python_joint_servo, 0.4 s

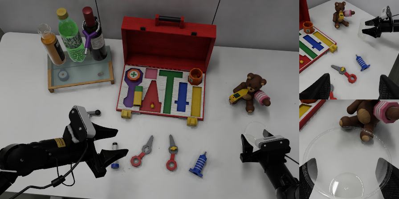R joints -26 102 -14 -43 -56 2, 323 -314 74, 85 26 -46, 30 -95 1, 67. L joints -34 55 -42 -50 35 49, 197 72 288, 37 -77 -52, -81 -54 22, 54. Camera 4 -22 954, 42 4 -91, 10 -99 0
right.servo_j([-0.454, 1.774, -0.241, -0.753, -0.978, 0.027])
right.gripper.move(0.067)
left.servo_j([-0.593, 0.959, -0.725, -0.874, 0.607, 0.850])
left.gripper.move(0.054)

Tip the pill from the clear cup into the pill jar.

right.servo_j([-0.460, 1.849, -0.219, -0.733, -1.077, -0.027])
right.gripper.move(0.064)
